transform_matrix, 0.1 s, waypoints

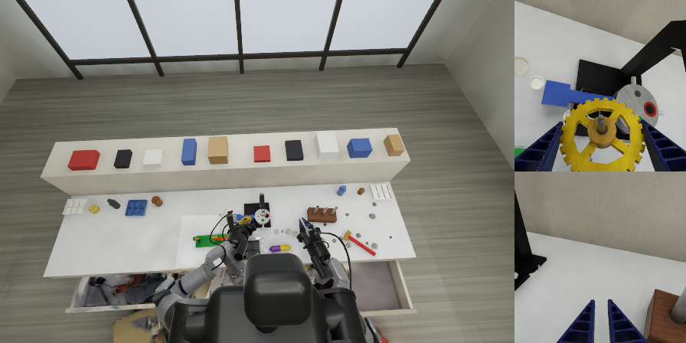R 423 -228 82, 94 27 -21, 29 -95 8, 14. L 412 64 125, 75 -20 -64, 7 -93 37, 76. Camera 31 19 1317, 49 -2 -87, -5 -100 0
right matrix: 0.180 0.294 0.939 0.423 0.134 -0.953 0.272 -0.228 0.975 0.077 -0.211 0.082; gripper: 0.014
left matrix: 0.663 0.074 0.745 0.412 0.324 -0.925 -0.196 0.064 0.675 0.372 -0.637 0.125; gripper: 0.076

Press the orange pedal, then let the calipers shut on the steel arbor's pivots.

right matrix: 0.233 0.351 0.907 0.419 0.196 -0.930 0.310 -0.185 0.953 0.105 -0.286 0.082
left matrix: 0.670 0.205 0.713 0.412 0.435 -0.887 -0.154 0.080 0.601 0.413 -0.684 0.127; gripper: 0.035
